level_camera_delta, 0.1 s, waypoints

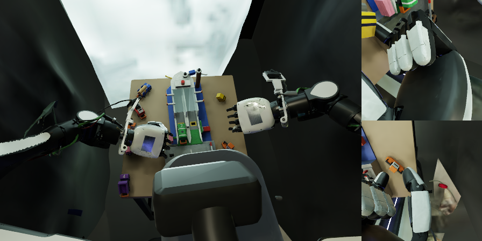R 212 639 353, 1 97 -25, 100 1 9, 26, tips 43 99 66, 46 47 71, 22 75 5, 35 74 -9, 46 75 -28. L -81 698 334, 0 100 2, 96 0 -28, 18, tips 40 -96 71, 39 -51 72, 22 -73 14, 35 -74 -2, 50 -73 -16. Camera 765, 1 86 51, 100 -1 0

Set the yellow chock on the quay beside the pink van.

R501500500500499500505t500499500i500502500 L482531528499506501482t500500500
